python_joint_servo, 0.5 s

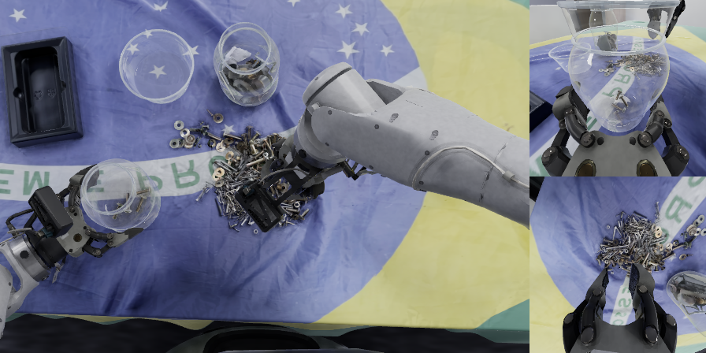R joints 1 -71 -25 -75 -55 -57 11, 380 -21 85, -23 29 -93, 76 65 2, 35. L joints 91 -56 -74 -67 91 -40 48, 358 236 61, 61 -78 -10, -79 -61 0, 108. Camera 216 6 1050, 18 0 -98, 2 -100 0
right.servo_j([0.011, -1.240, -0.431, -1.303, -0.965, -0.993, 0.191])
right.gripper.move(0.035)
left.servo_j([1.592, -0.973, -1.299, -1.174, 1.596, -0.691, 0.834])
left.gripper.move(0.108)

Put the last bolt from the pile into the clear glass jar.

right.servo_j([-0.013, -1.228, -0.576, -1.197, -1.206, -0.931, -0.102])
left.gripper.move(0.090)
